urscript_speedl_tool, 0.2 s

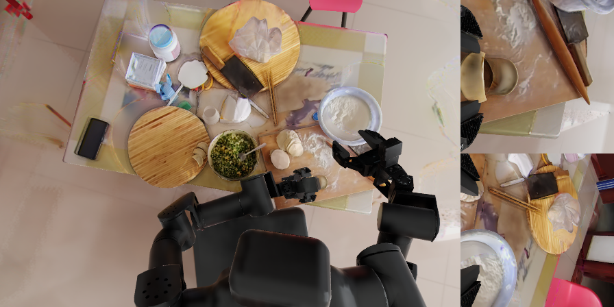R 377 890 200, -31 58 75, 92 0 38, 82. L 318 1086 47, 71 69 12, 17 0 -99, 56. Camera 1149, 0 99 15, 100 0 0

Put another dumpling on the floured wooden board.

speedl(in_tool([0.000, 0.000, 0.000, 0.00, 0.00, 0.00]), a=5) # right
rq_move(0) # right
speedl(in_tool([-0.042, -0.005, 0.055, 0.00, 0.00, 0.00]), a=5) # left
rq_move(88) # left
